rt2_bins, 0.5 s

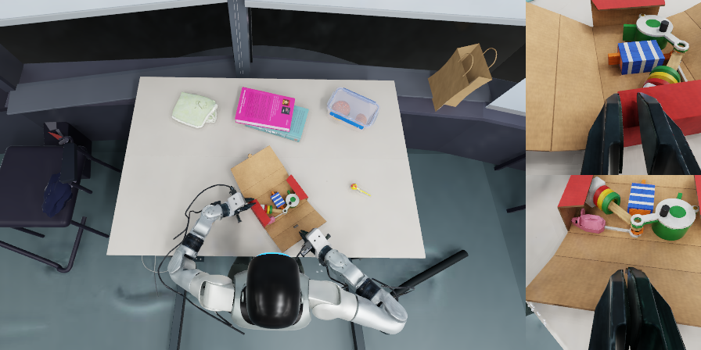R 190 -115 87, 61 59 -52, 67 -74 -4, 0. L 307 64 58, 37 -84 -40, -91 -41 0, 11. Camera 57 32 1079, 33 -1 -94, 2 -100 1

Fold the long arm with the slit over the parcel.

0 81 127 111 134 120 156 255 128 128 128 128 128 128 223
